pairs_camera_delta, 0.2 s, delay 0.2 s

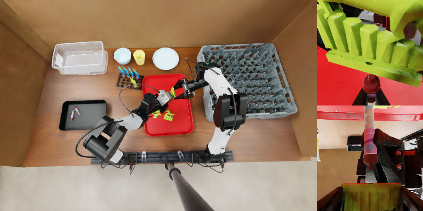R 85 -64 789, -86 37 35, 25 90 -35, 54. L 68 -39 836, 77 -37 51, 55 79 -26, 10. Camera 895, 0 -31 -95

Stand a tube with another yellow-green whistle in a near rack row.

R: position x=+1 y=+0 z=+0 rotation rx=-9.5 ry=+4.1 rz=+4.0 grip=-13 | L: position x=+2 y=+14 z=-6 rotation rx=-0.3 ry=+0.8 rz=+2.8 grip=-6
